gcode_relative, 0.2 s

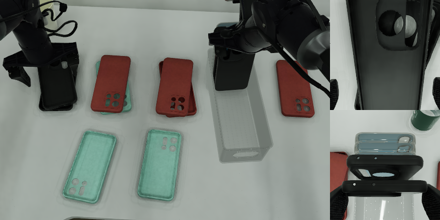R 490 -143 159, 49 7 -87, 15 -99 1, 79. L 465 270 48, 2 0 -100, 35 -94 1, 98. Camera 20 -28 691, 50 4 -86, 8 -100 0

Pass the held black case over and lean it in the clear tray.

T1 G91 G1 X1.9 Y0.6 Z-1.4 A0.0 B0.2 C0.0 S67.8
T2 G91 G1 X0.4 Y0.6 Z-5.1 A0.0 B0.0 C0.0 S99.8
